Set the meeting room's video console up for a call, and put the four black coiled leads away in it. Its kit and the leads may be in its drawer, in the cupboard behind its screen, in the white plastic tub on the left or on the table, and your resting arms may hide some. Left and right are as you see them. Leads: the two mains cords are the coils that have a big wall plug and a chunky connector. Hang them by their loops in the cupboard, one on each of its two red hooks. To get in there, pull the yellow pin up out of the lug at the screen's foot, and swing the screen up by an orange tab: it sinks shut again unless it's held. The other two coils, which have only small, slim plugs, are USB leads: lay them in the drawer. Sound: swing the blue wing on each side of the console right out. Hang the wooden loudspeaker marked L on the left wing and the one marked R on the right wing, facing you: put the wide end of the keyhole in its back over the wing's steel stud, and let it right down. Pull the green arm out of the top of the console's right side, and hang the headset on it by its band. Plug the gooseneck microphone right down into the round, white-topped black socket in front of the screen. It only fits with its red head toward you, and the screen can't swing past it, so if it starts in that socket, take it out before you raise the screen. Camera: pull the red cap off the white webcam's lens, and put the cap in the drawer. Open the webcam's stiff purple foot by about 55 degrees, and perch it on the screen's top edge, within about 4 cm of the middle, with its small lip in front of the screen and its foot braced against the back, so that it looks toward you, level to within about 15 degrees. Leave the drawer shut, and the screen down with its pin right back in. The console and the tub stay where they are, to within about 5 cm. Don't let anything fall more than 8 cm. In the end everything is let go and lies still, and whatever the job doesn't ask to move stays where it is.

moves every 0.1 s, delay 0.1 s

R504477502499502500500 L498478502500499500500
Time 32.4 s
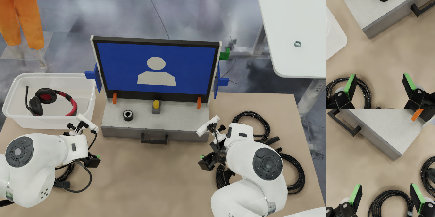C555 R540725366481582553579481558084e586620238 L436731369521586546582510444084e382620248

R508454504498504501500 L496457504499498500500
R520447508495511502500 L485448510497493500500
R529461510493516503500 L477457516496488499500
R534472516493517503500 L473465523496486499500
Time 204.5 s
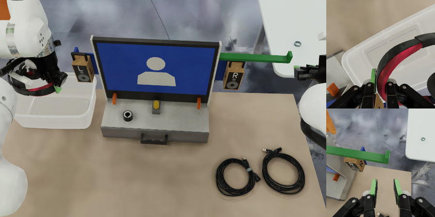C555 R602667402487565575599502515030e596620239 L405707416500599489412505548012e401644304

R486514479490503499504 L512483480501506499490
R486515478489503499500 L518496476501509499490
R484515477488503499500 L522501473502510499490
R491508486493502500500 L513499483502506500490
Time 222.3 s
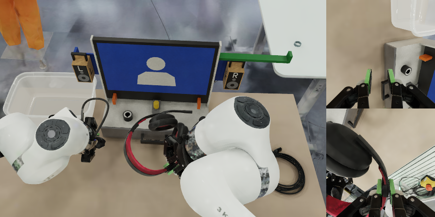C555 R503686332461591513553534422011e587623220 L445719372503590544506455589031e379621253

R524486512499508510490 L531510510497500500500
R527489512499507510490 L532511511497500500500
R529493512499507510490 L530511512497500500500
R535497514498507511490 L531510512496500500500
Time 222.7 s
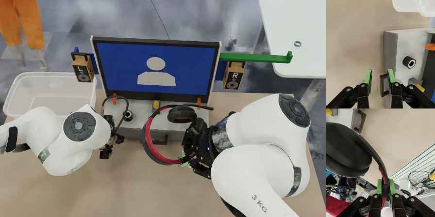C555 R513682336450585516539538416011e590625215 L457724376503591541507459591031e388621261

R520496509499504506490 L519506507
R518495508500503506490 L519506507
R524495511499505508490 L522508507498500500500
R537497515498507511490 L533513511497500500500
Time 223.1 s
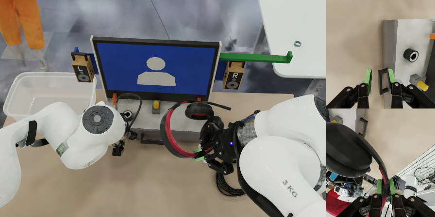C555 R521681339444581517530539413011e592625214 L465726378503592538507462592031e394623267

R523497508499504506490 L523509508
R518495508500504506490 L519506508498500500500
R525495511499505508490 L522507507497500500500
R537497515498506511490 L533512511496501500500
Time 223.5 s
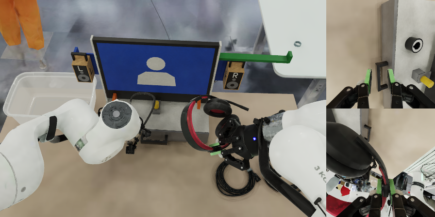C555 R532681343437575520519540410011e594626213 L475729381503593536506464593031e401626273

R522497508499503507490 L523510508
R518496509499503506490 L515508507
R525496512497505508490 L515510505498500500500
R537496516497506511490 L523516508
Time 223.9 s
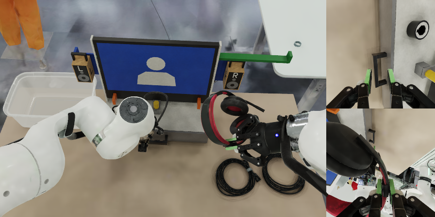C555 R545681348430567523506538408011e596625214 L485734384503595532507467594031e409630279

R522496510499502507490 L517512506
R518495509498502506490 L506509503
R525495512496504508490 L500510500
R538496516496505511490 L502517501
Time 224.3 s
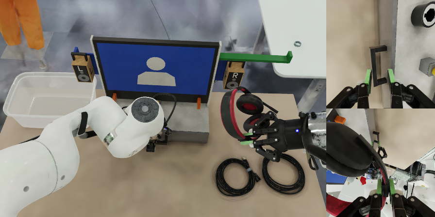C555 R555681352424560525496534406011e597624218 L490738385502595531508469595031e414634283

R523496510499502507490 L503512502
R519495510499502507490 L501510502
R525495512497504509490 L500510501
R538497515496504511490 L500516501
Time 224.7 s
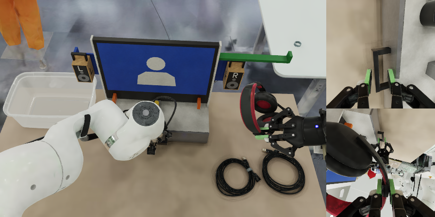C555 R566681356419552527488529405011e598623224 L491743385502595531507469595031e415635284

R523497510498502506490 L501512501
R519494510498502506490 L501504502
R526494512497503509490
R539496515496504511490
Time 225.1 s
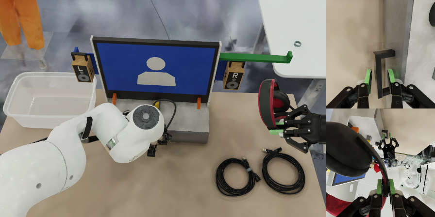C555 R576680360414544528480522405011e599621232 L491746385503595531507469595031e416636285

R524498511498502507490
R519495510498502506490 L499501495
R526494511497503509490 L499501491
R539496514496504511490 L500500487
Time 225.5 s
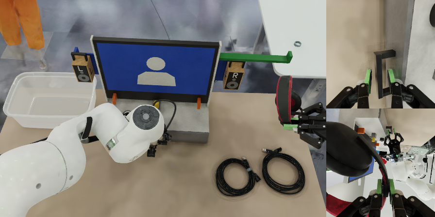C555 R587680365411535530473514405011e599621242 L490747384502595531507469595031e416636285

R523497510498501507490 L501499492
R520496511498501506490 L500500487
R527493513496502509490 L499501479
R539496515495502511490 L499501471
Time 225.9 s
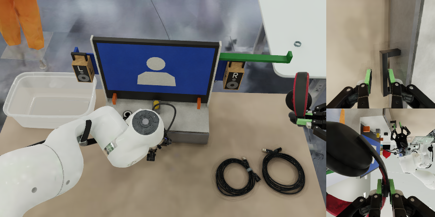C555 R598680369409525532469506405011e599622256 L490746380502595531507469595031e414634282

R529497523495501512490 L499501469
R519495531495501512490 L499501469
R515494529496501510490 L499501471
R512495529496500510490 L499501472
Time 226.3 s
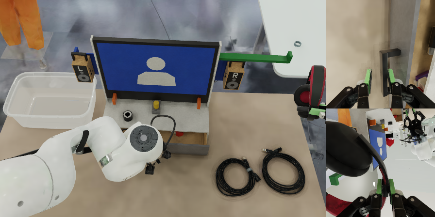C555 R609680379406512532467492406011e600628277 L489746368502595531507469595031e411630276

R508493532495500511490 L499501473
R505495536495500511490 L499501471
R504497522497500506490 L499501481
R504494521497500506490 L499500482
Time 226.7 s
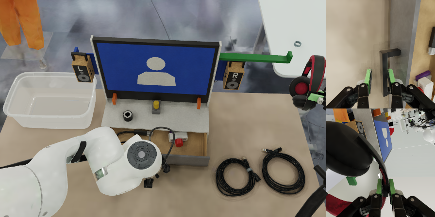C555 R611681392405500532468481407011e603637290 L489746357502595531507469595031e407627272

R505491527496501509490 L499500479
R504495538496500511490 L499501469
R503500524498499506490 L499500479
R503495506 L499500483
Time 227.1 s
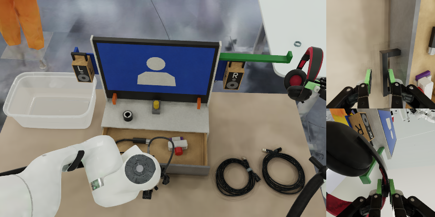C555 R612681403406491533471472409011e606644297 L488746348503595531507469595031e404625268

R504491496 L499501479
R502495497 L499501474
L499501478
R501498500 L500501486
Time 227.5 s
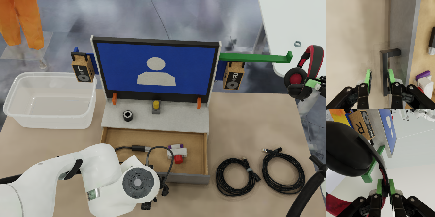C555 R613679403406490532471471409011e607645298 L487746341503595531507469595031e401624265

R502497500 L500501485
R501498500 L500501488
L500501494
hold
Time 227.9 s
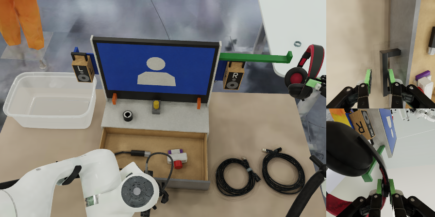C555 R613679404406491533471472408011e607645298 L487746336503595531507469595031e399623263

hold
L500486502
L500470504
L498461504
L492466507
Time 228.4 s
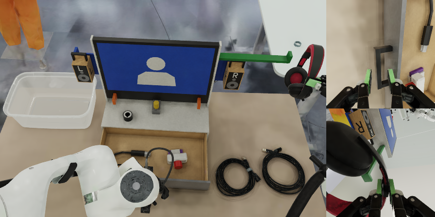C555 R613679404406490533471472408011e607645298 L487739337503595532507468595031e396622261

L489473511
L486474515
L485472515
L485474515
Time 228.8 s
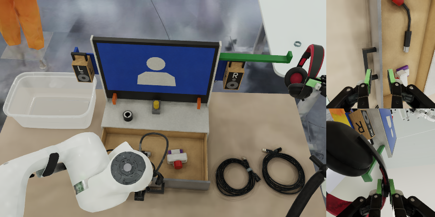C555 R613679404406490533471472408011e607645298 L483726343503595531507468595031e390621258

L485477515
L490486509
L493488506
L494488506
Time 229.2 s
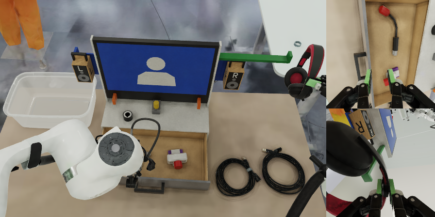C555 R613679404406490533471472408011e607645298 L478719348503595531507468595031e386621257

L492486508
L493489505
L495493503
L496494503
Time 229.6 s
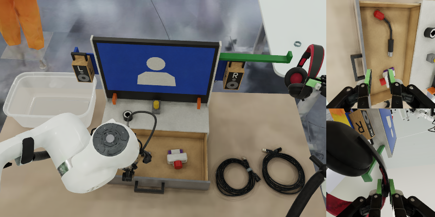C555 R613679404406490533471472408011e607645298 L476714351503595531507468595031e385621256

L496494503
L496494503
L496493503
L496494502
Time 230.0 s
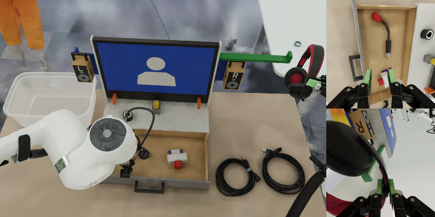C555 R613679404406490533471472408011e607645298 L474712353503595531507468595031e384621256

L498496501
hold
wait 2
R489496500 L500485503499506502500
R478492501 L500471507500513505500
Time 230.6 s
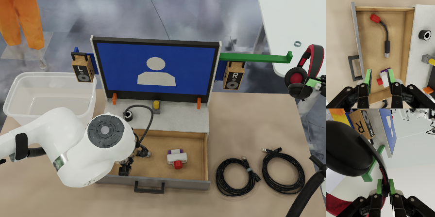C555 R612679404406490532471472408011e606644298 L474710354503595531509469595031e384621256

R477492501 L500469507500511504500
R476496501 L496473505500512504500
R473499500 L493474507501516505500
R464501501 L479476507501517506500
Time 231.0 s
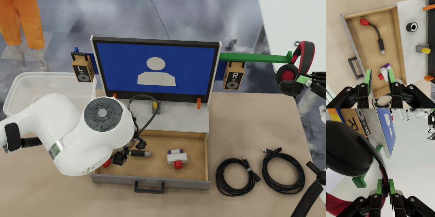C555 R603675404406490532472472408011e602640295 L473698357502595532530469590031e382621255

R463501502 L469486503501517506500
R482502500 L478498501501510503500
R485502500 L478501501501509503500
R481502500 L474502501501513505500
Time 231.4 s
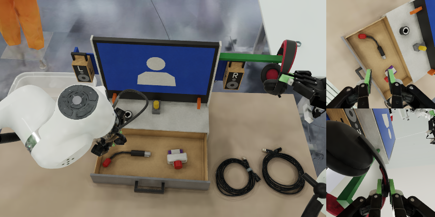C555 R591675405406490532471472408011e597636291 L463693359502595533550471582031e376621252

R476501501 L471500501501511504500
R486507500 L469498500501511503500
R498513499 L470500500502513505500
R500514499 L473502501501511504500
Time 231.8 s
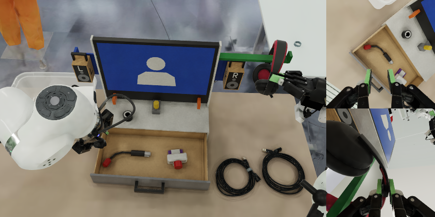C555 R584677406406490533471472409011e595635290 L451693360502594533565474571031e369622249

R498513500 L471500501501511504500
R499512500 L469500501501513505500
R501511500 L472500501501511504500
R500512500 L471500500501511503500
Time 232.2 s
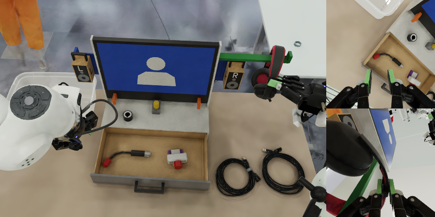C555 R584681406406491533471472409011e595636291 L441693361501594534577477559031e363623245

R500512500 L469501501502513505500e487505486
R500512500 L472501501501511504500e489505487
R500506500 L472499501501511504500
L471500501501514505500
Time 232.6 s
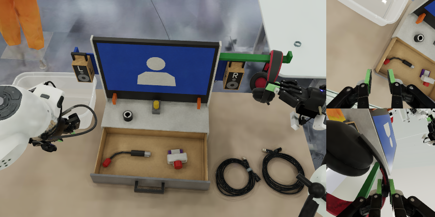C555 R584687406406491533471472409011e596638293 L428693362502593536587481545031e357625240

L472500501501511504500
R500501500500500500524 L471500499501511504500
R500501500500500500524 L470501500502513506500
R500501500500500500523 L472501501501510504500
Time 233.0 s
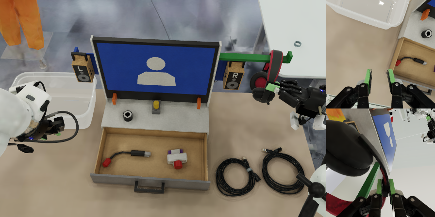C555 R584686406406490533471472408015e596638293 L415693363501593537596488526031e350629237

R500501500500500500515 L472501500501511504500
R500501500500500500507 L473500501501512505500
L473500501501510504500
L484500500501506502500e497504492
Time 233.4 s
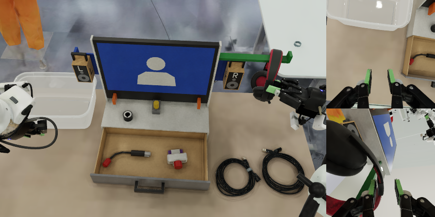C555 R584686406406490533471472408034e596638293 L403693364502593538599494509031e345632233

L489501500501505502500e500502494
L490501501501505503500
L486500501500505502500
L489500500500505501500
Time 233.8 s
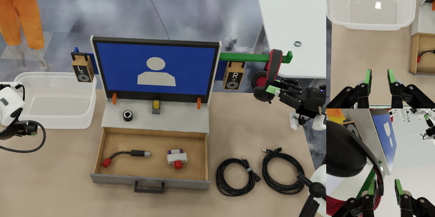C555 R584687406406490533471472408034e596638293 L398693364501592538600498502031e344633231

L491500500500504501500
L493500500501503501500
L494500500501503501500
L493500500500503501500
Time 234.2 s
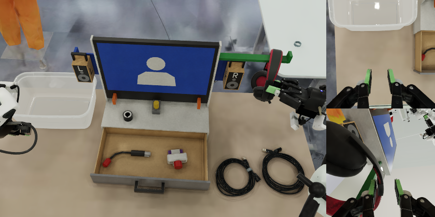C555 R584687406406490533471472408034e596638293 L394693364502592539600499496031e342635230

L492501500500503501500
L496500500
hold
hold
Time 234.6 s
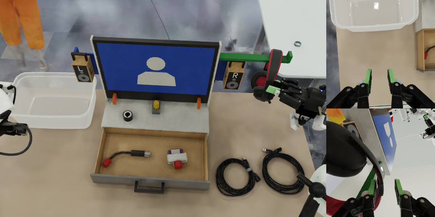C555 R584687406406490533471472408034e596638293 L391693364502592539600500493031e340635230

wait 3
R514500499
R528500498
R536499493
R531499489
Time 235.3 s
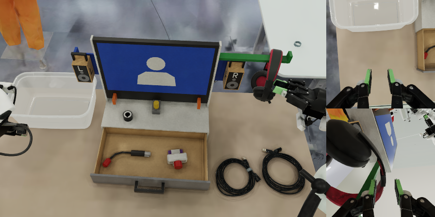C555 R589687405406490533470472409034e598639294 L392693364502592539600501493031e340636230

R525499485
R526499482
R508499479500501493500
R488499478501503485500
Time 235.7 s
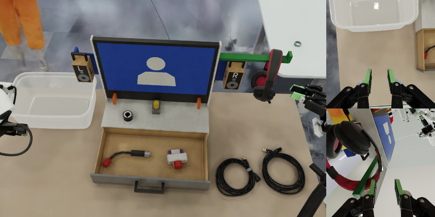C555 R603687398406492533470472409034e602638292 L392693364502592539600500493031e340636230

R470495481501504481500
R469495483501505481500
R472500484501504481506
R470500483501504481506
